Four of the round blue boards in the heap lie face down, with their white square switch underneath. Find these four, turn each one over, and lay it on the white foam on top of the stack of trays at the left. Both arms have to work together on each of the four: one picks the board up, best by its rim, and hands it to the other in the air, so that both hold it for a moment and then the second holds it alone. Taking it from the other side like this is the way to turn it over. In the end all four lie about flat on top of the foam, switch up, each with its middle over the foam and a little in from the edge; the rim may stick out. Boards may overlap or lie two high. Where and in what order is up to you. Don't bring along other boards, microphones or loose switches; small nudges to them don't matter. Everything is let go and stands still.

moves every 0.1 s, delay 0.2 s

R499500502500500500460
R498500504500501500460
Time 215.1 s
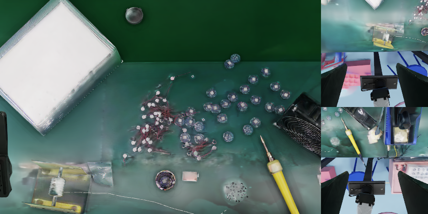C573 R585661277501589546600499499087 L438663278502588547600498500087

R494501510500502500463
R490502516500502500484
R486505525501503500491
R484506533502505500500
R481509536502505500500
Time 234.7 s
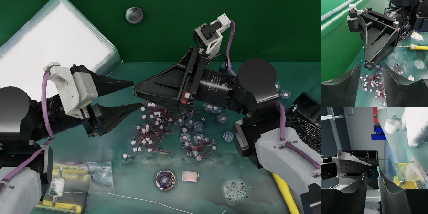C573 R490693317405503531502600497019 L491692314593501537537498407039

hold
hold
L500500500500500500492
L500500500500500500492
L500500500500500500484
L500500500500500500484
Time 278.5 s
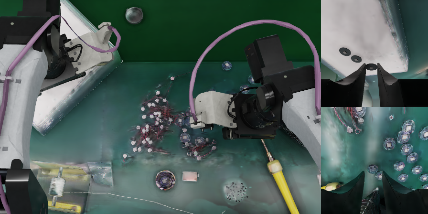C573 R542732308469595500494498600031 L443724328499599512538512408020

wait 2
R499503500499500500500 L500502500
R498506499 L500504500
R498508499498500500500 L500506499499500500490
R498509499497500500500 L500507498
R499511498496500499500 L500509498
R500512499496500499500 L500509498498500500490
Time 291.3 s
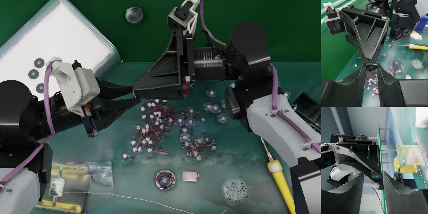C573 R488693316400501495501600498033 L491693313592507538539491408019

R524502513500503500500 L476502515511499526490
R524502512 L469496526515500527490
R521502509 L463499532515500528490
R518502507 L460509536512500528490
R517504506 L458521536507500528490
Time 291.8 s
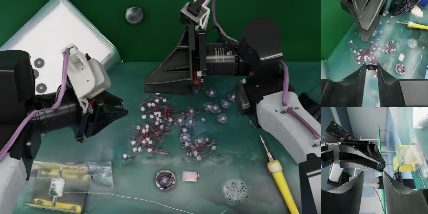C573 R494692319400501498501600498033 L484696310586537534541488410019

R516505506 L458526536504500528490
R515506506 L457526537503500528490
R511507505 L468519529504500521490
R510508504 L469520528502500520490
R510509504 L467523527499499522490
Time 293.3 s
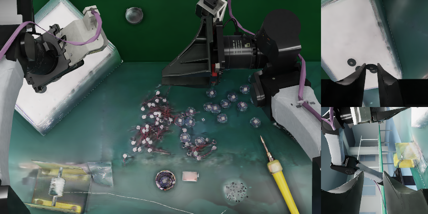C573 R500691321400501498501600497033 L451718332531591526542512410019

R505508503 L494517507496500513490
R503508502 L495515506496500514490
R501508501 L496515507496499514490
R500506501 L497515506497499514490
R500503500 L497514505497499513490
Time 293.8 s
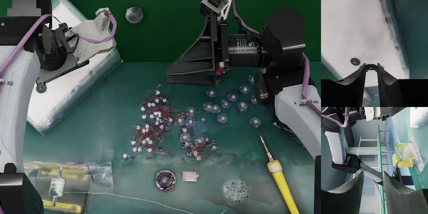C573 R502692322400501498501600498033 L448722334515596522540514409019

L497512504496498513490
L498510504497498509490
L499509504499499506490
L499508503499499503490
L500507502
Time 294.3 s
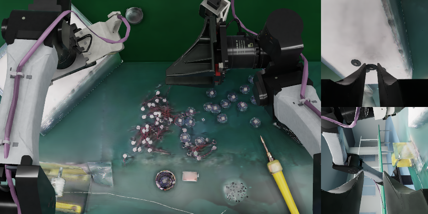C573 R502693322400502498502600497033 L448725334502598518538516409019

L501507503
L501507503
L501507501
L502505500
L502502500
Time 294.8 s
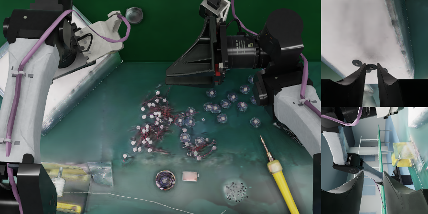C573 R502693322400502498502600497033 L447725335500598518539516409019

hold
hold
hold
hold
L499500500500500500520
L500500500500500500520
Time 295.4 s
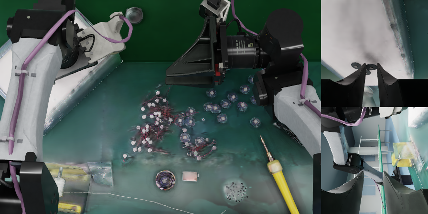C573 R502693322400502498502600497033 L448726335500598517538516409019

L500500500500500500515
hold
hold
hold
L499497500
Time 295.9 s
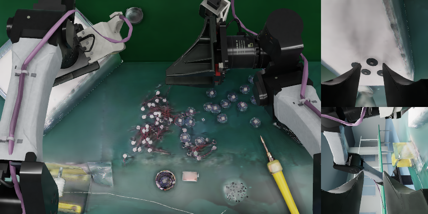C573 R502693322400502498502600497033 L448726335500598517538516409038

L500493500502500500500
L500486501504500500500
L499480499504500500500
L500470499506500500500
L500460499509500499500
L500452499510500499500
L500449499511500499500
L500458499509500499500
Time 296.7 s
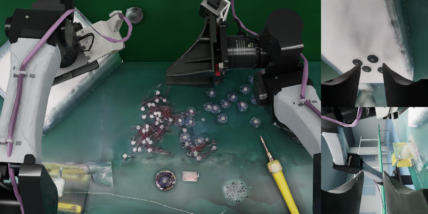C573 R502693322400502498502600497033 L448721335499598520539519410038

L500467498507500499500
L500475497505500499500
L500479497505500500500
L500479497505500500500
L500479497504500499500
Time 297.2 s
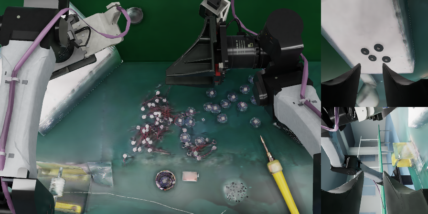C573 R502693322400502498502600497033 L448715336500597525539523411038

L500480498504500499500
L500480498505500499500
L500482498504500499500
L500488499503500499500
L501498500
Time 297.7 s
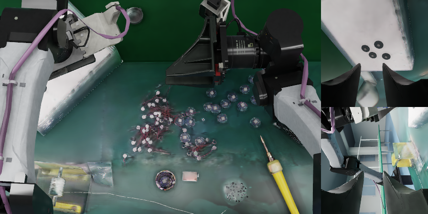C573 R502693322400502498502600497033 L447712335500596527539525411038

L500505500
L500506500
L500505500
L500505500
L501505500
L500504500
L500504500
L500503500
L500503500
L500503500
L500503500
L499503500
L500503500
L500503500
L500503500
L500503500
L500503500
L500503500
L500503500
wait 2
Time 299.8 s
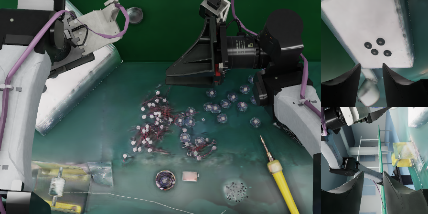C573 R502693322400502498502600497033 L448709335500596530539527412038

hold
hold
hold
hold
hold
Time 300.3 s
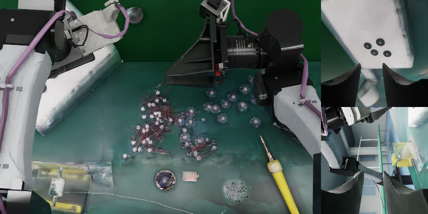C573 R502693322400502498502600497033 L448710335500596529539527412038

done
